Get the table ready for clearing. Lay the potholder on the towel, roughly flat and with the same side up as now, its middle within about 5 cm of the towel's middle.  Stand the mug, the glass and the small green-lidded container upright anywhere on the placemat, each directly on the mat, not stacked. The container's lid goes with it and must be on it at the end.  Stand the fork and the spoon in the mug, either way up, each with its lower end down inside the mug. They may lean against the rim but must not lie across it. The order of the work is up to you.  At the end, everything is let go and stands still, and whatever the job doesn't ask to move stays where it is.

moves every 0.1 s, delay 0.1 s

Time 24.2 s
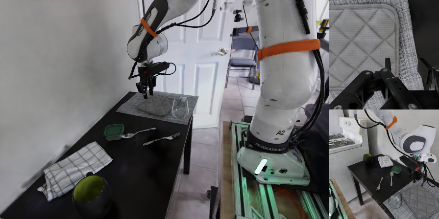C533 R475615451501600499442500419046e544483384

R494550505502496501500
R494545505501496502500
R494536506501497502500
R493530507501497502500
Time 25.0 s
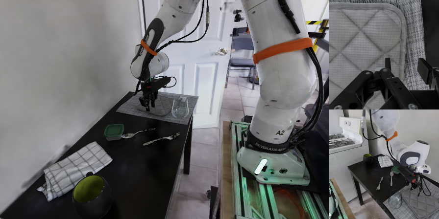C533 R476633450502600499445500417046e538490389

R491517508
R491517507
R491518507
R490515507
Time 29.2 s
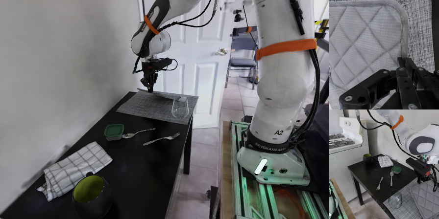C533 R478607465497600500445499416010e547482387

R526451517499499497491
R518451505500499497491
R509452494500498497491
R498460476500498497491
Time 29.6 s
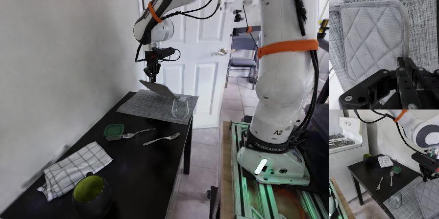C533 R481596470497600500446498416010e551480385

R491467464500497496491
R487473457500497496491
R486477454500498496491
R488478454500500496491
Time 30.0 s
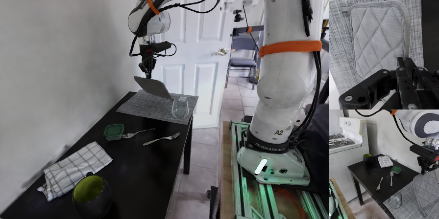C533 R473589461496600499450497413010e552478381

R490478454501500496491
R492478454501500496491
R492478454501500496491
R493478455502501496491
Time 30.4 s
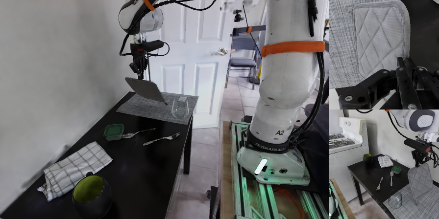C533 R465585450496600498453497412010e552477377

R493478456502501496491
R493478456502501496491
R493478456502501496491
R493479457502501495491
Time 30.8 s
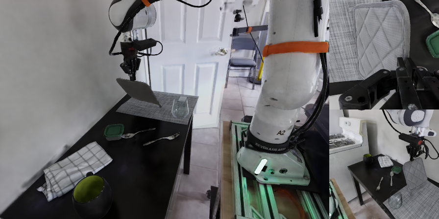C533 R457581438496600498455497411010e552475374

R493479458502500495491
R491480459502500496491
R490479461502501496491
R489480462503501496491
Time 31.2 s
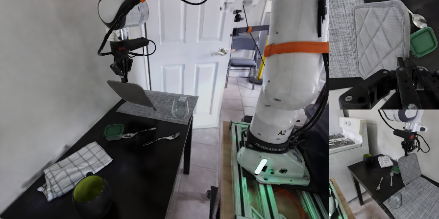C533 R450578425497600497458496409010e552475371

R488481462503501496491
R488482462503501496491
R487483463503501496491
R487485464503501496491
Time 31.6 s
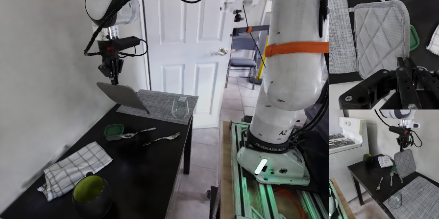C533 R442575412496600497460496408010e551475368

R486487465503500496491
R484489465503500495491
R483491466503501495491
R481493466503501496491
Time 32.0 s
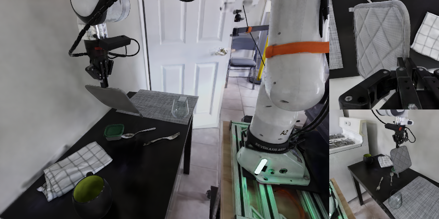C533 R435573400497600497463496407010e548475366

R481494466503501496491
R481496466504501496491
R481497467504501496491
R480499467504501496491
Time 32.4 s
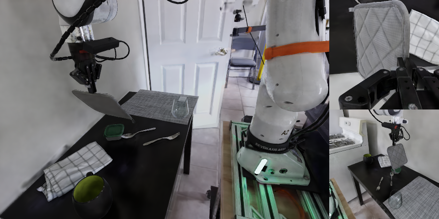C533 R427573388497600497465496406010e544477365

R480501467504501496491
R480504468504501496491
R480507468504500496491
R480510469504500496491
